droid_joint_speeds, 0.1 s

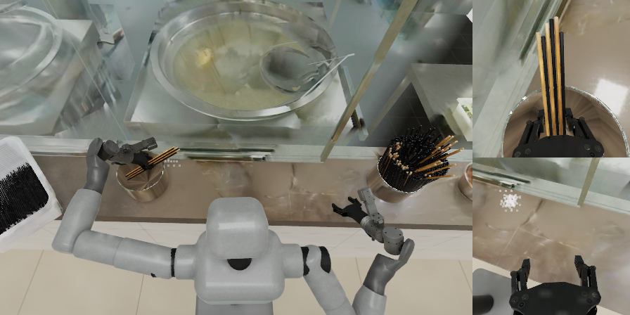R joints -52 29 79 -126 29 44 69, 260 -441 185, 77 27 -58, 35 -93 3, 72. L joints -120 77 120 -84 -40 24 -67, 472 390 159, 34 -40 -85, -88 -44 -14, 34. Camera -155 24 1202, 53 -2 -85, -1 -100 2

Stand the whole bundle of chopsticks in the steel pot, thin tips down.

[0.00, 0.00, 0.00, 0.00, 0.00, 0.00, 0.00, 0.00, 0.18, 0.05, 0.02, 0.24, -0.29, -0.33, -0.03, 1.00]
